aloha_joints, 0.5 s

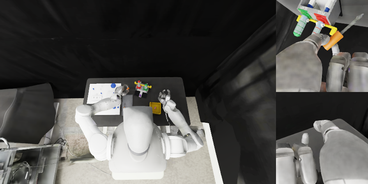R joints 13 -50 69 110 85 -22 31, 494 -290 198, 96 -28 4, -24 -73 65, 24, tips -40 -79 197, -37 -108 195, -19 -77 100, 0 -79 94, 19 -84 81. L joints 82 -41 -23 86 -68 -39 -16, 536 103 153, 35 -60 -72, 92 34 17, 13, tips -39 87 192, -38 108 194, -17 76 101, 2 78 95, 22 81 85. Camera 48 -4 1268, 37 0 -93, -1 -100 -1
[1.440, -0.718, -0.405, 1.495, -1.195, -0.679, -0.275, 0.14, -0.039, 0.087, 0.192, -0.038, 0.108, 0.194, -0.017, 0.076, 0.101, 0.002, 0.078, 0.095, 0.022, 0.081, 0.085, 0.226, -0.869, 1.199, 1.914, 1.490, -0.385, 0.534, 0.26, -0.040, -0.079, 0.197, -0.037, -0.108, 0.195, -0.019, -0.077, 0.100, 0.000, -0.079, 0.094, 0.019, -0.084, 0.081]

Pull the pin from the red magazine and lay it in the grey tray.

[1.611, -0.531, -0.752, 1.461, -1.650, -0.442, -0.290, 0.00, -0.039, 0.087, 0.192, -0.038, 0.108, 0.194, -0.017, 0.076, 0.101, 0.002, 0.078, 0.095, 0.022, 0.081, 0.085, 0.226, -0.869, 1.199, 1.914, 1.490, -0.385, 0.534, 0.28, -0.040, -0.079, 0.197, -0.037, -0.108, 0.195, -0.019, -0.077, 0.100, 0.000, -0.079, 0.094, 0.019, -0.084, 0.081]
